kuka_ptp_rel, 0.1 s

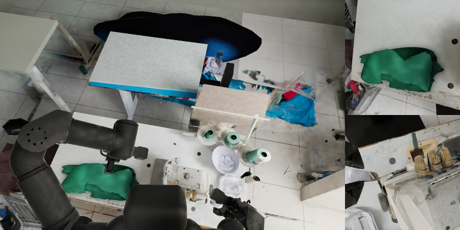R joints 52 -31 -6 -147 37 47 65, 160 -265 192, 15 27 -95, 88 -48 0, 23. L joints -131 27 -132 -131 87 76 -13, 324 255 372, 4 39 -92, -100 4 -2, 95. Camera 31 -49 1401, 46 2 -89, 4 -100 0

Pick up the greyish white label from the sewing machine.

R: PTP_REL {A1 -0.23, A2 -0.59, A3 -0.62, A4 -0.61, A5 -0.15, A6 0.19, A7 0.97}
R: GRIP(17.6)
